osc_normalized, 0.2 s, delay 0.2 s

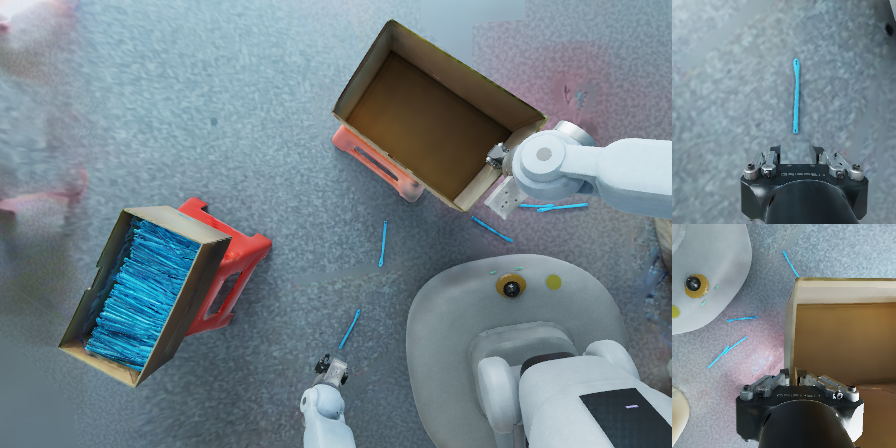R 444 33 509, 2 1 -100, 76 65 2, 8. L -41 496 87, 1 0 -100, -60 -80 0, 41. Camera 478 250 1515, -9 11 -99, -19 -98 -10

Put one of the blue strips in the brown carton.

[0.002, 0.010, -0.026, 0.000, -0.002, 0.007, 1.00, -0.007, -0.005, -0.007, 0.000, 0.000, 0.000, 0.22]
